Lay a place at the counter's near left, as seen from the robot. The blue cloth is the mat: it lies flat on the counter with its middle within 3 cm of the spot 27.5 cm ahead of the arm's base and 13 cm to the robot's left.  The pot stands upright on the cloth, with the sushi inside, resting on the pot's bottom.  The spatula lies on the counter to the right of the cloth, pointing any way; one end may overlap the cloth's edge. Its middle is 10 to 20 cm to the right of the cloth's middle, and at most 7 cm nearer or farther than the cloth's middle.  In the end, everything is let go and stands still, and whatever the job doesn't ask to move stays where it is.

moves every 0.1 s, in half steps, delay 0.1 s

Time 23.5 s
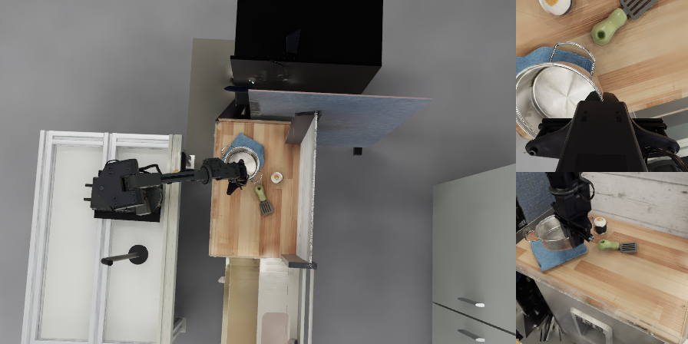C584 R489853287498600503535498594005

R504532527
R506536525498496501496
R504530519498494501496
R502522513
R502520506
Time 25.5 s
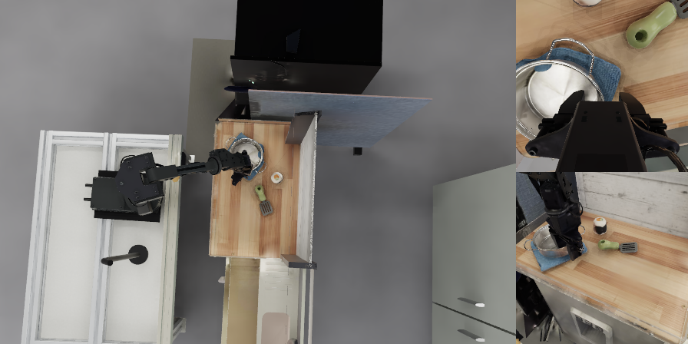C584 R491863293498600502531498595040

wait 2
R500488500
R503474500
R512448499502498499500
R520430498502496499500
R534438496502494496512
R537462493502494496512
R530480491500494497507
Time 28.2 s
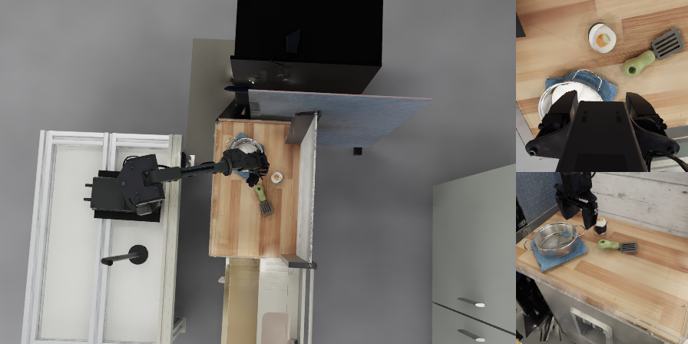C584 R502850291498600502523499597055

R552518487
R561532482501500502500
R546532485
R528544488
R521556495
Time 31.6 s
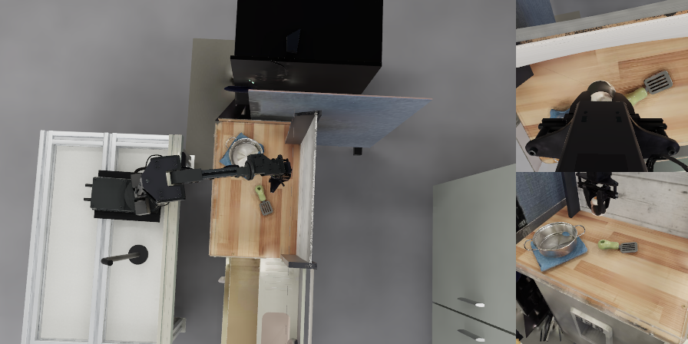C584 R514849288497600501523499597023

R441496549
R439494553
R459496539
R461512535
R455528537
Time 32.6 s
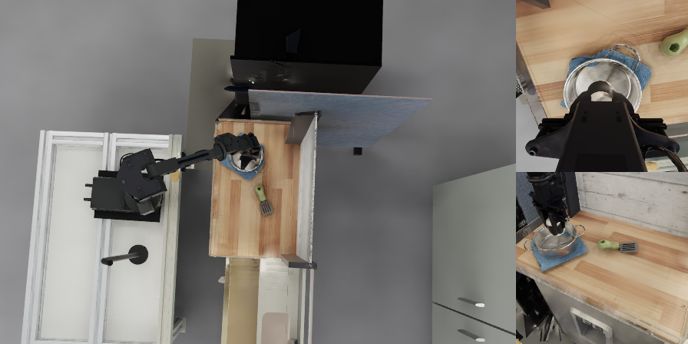C584 R496854303499600503523497597023

R492522503
R493522500
R496522501
R494524499
R496522498
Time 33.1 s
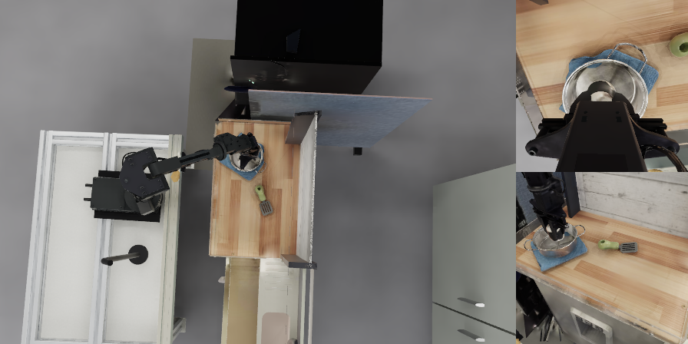C584 R496858304499600503522497597023

R496524498
R496522498
R496516498498500501526
R496510498498500501526
R496508498498500501516
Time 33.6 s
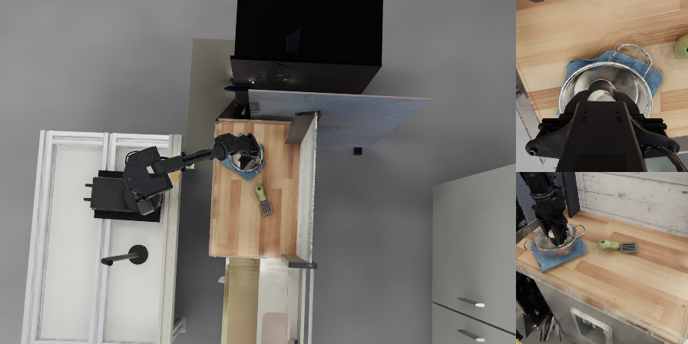C584 R496861304499600503522497597038

R496508498
R496508498
R496508498
R496506498
hold
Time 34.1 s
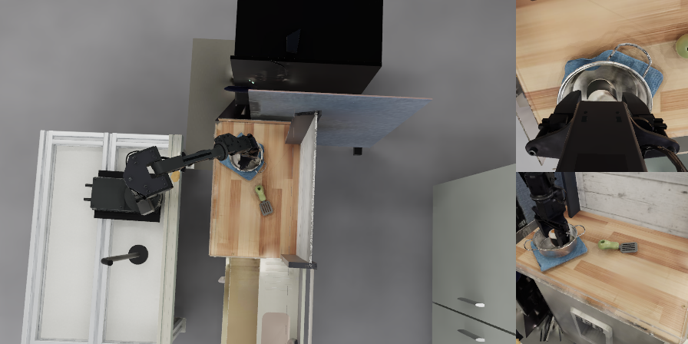C584 R495861304499600503522497597047

hold
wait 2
R501484502
R501468502
R500442500500500500509
R499426498502500499509
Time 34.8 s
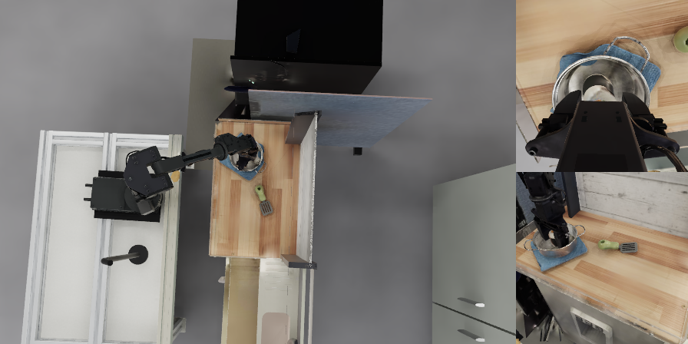C584 R493859303494600501522501597050

R483410493502500496506
R461408483
R451408479
R447412476503500493500
R457434481
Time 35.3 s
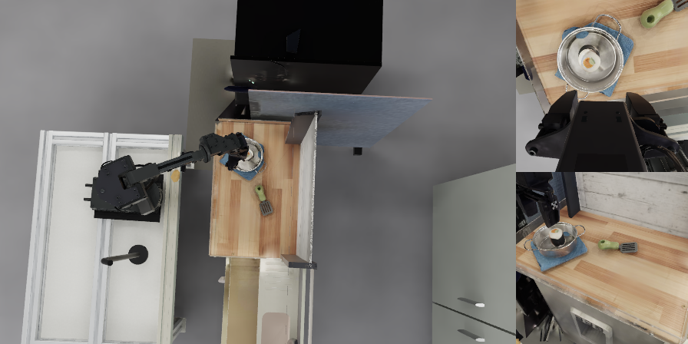C584 R486840300495600501522500597055

R469450488
R484474494
R493490497
R496496498
R497496500
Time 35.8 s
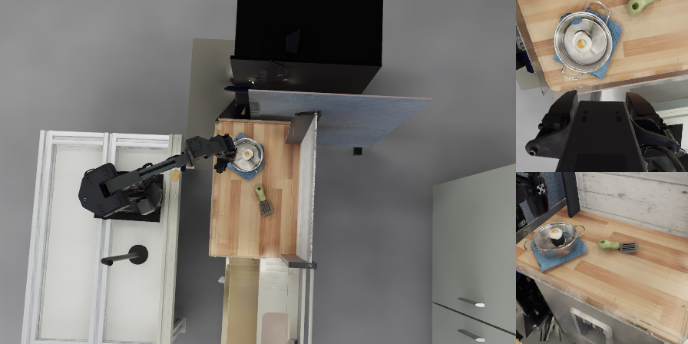C584 R481833298497600502522498597055

R497496500
R497496500
hold
hold
hold
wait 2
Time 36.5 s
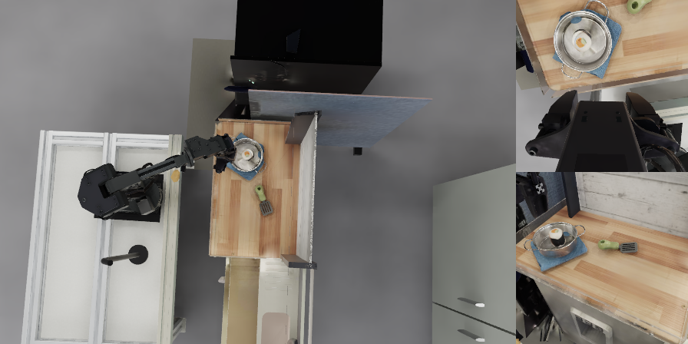C584 R481832298497600502522498597055

hold
hold
hold
hold
hold
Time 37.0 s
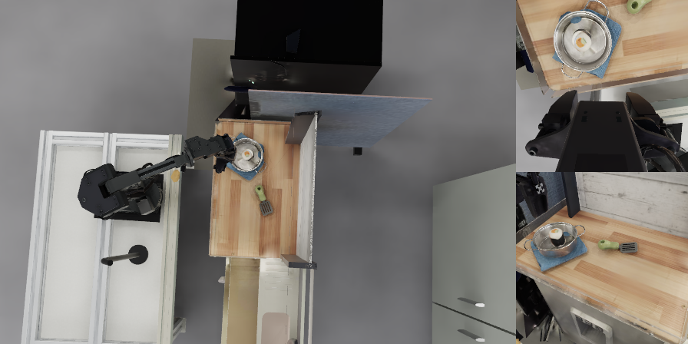C584 R481832298497600502522498597055

hold
hold
hold
hold
hold
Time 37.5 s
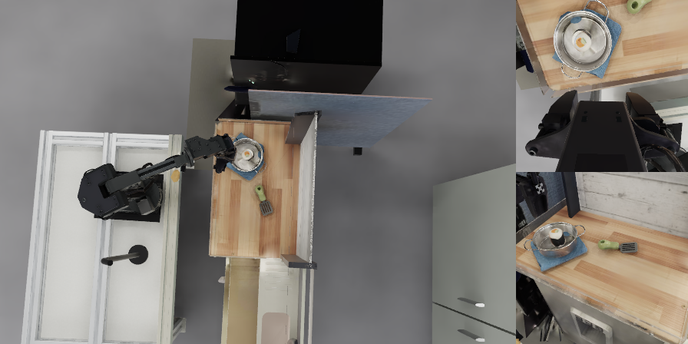C584 R481832298497600502522498597055

done
